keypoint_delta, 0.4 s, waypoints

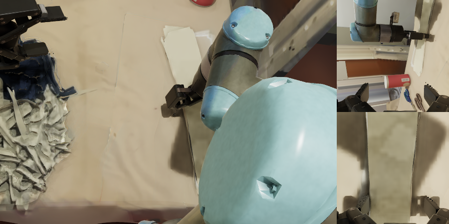R 259 850 407, 0 100 -1, -98 0 -21, 88. L -39 624 411, 86 27 42, -24 96 -12, 88. Camera 858, 21 89 41, 97 -23 0

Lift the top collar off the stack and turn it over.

R506501501502498501501500504 L500500500500500500500500500
